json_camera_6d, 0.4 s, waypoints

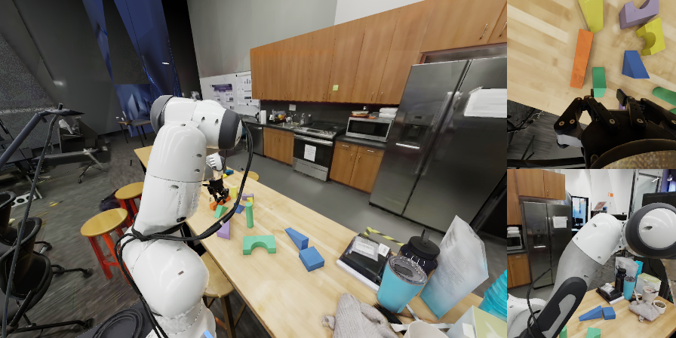R -197 187 1000, 8 88 47, 89 15 -42, 56. Camera 688, -5 -90 -44
{"arm": {"position": [-0.197, 0.187, 1.000], "rotation": [0.441, -0.456, 0.773, 0.894, 0.148, -0.422], "gripper": 0.056}}

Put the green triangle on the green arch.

{"arm": {"position": [-0.200, 0.230, 1.028], "rotation": [0.430, -0.416, 0.801, 0.901, 0.148, -0.407], "gripper": 0.056}}
